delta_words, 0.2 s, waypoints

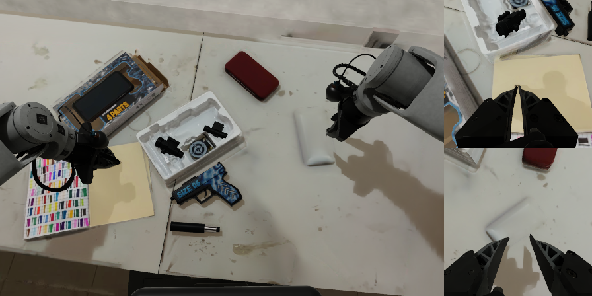R 273 737 343, -15 98 9, 50 -1 87, 47. L -271 788 267, 40 91 6, 17 -1 -98, 9. Camera 806, 0 93 36, 100 0 0

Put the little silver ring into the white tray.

R right 0 tipaway 0 open 1 L left 1 up 17 away 3 tipaway 1 close 9
